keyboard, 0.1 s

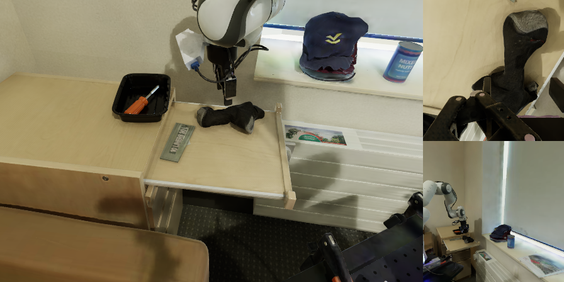R 57 411 653, 12 99 10, -24 -7 97, 70. Camera 483, 4 67 74, 100 -5 0

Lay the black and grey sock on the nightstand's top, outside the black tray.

> d2 f12 w1
